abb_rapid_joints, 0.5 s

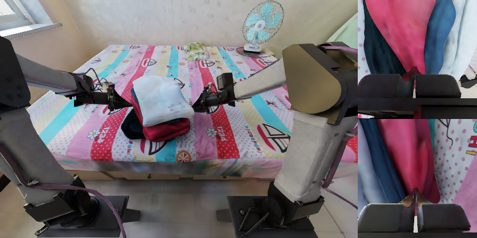R joints 10 119 69 0 -54 44, 399 -56 79, 24 86 -45, -8 -44 -89, 0. L joints 18 117 75 -28 63 -19, 409 247 101, 42 -80 -43, 14 -40 90, 0. Camera -10 0 468, 66 0 -75, 0 -100 0
T_ROB_R: MoveAbsJ [9.7,118.9,68.9,0.2,-53.9,44.3], vmax, fine, tool0;
T_ROB_R: g_MoveTo 0.0;
T_ROB_L: MoveAbsJ [17.8,117.2,75.2,-28.0,63.3,-18.7], vmax, fine, tool0;
T_ROB_L: g_MoveTo 0.0;

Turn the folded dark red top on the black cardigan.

T_ROB_R: MoveAbsJ [14.3,115.0,62.3,8.2,-49.6,52.5], vmax, fine, tool0;
T_ROB_L: MoveAbsJ [17.7,120.1,77.9,-30.3,62.3,-19.2], vmax, fine, tool0;
